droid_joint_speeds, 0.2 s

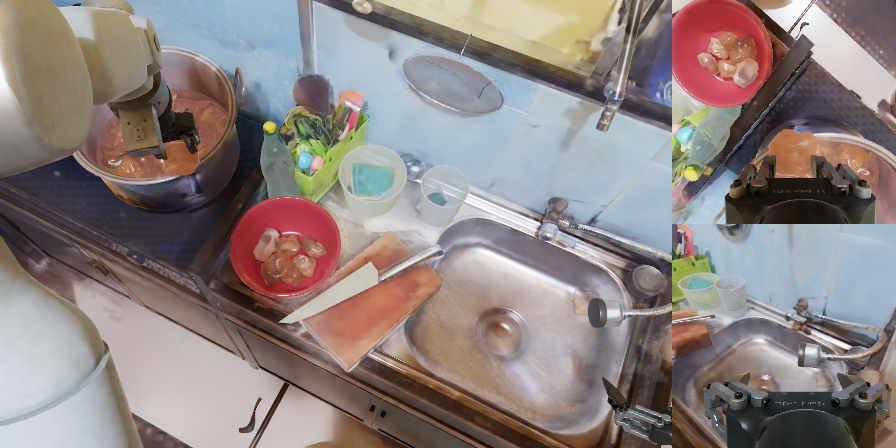R joints -122 73 72 135 20 -33 -39, 294 -341 186, 77 22 -60, 27 -96 0, 102. L joints 109 77 -16 -91 -4 -35 3, 539 378 256, 19 4 -98, -33 94 -2, 40. Camera 81 74 1007, 44 5 -90, 12 -99 0

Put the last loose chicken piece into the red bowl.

[0.00, 0.00, 0.00, 0.00, 0.00, 0.00, 0.00, 0.00, -0.06, -0.08, -0.29, -0.08, -0.29, -0.03, 0.45, 0.67]
